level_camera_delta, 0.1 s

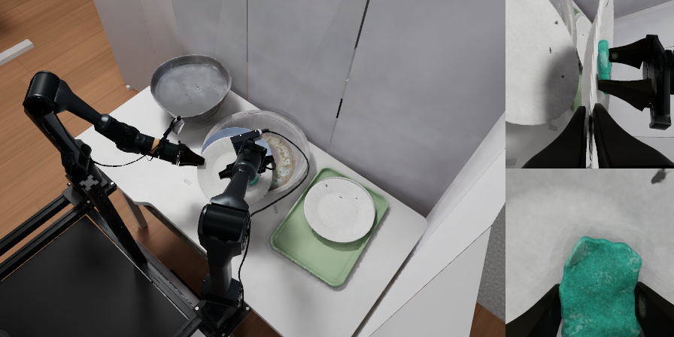R -27 1020 665, -11 93 36, 94 -2 35, 56. L -160 1000 692, 93 36 -11, 31 -89 -32, 6. Camera 1198, 0 83 55, 100 0 0

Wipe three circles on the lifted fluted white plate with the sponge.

R503495512503501499484 L500501499501502500494
